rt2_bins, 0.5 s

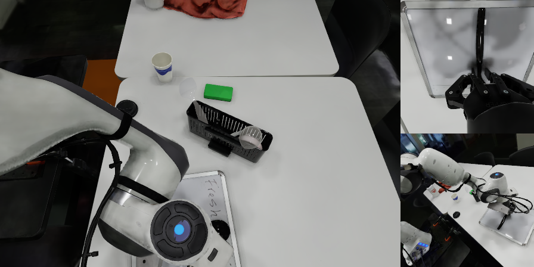R 556 -323 33, 0 0 -100, -7 100 0, 36. Camera 584 -340 666, 2 45 -89, 100 -6 -1

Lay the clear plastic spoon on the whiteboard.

0 129 155 176 133 134 107 152
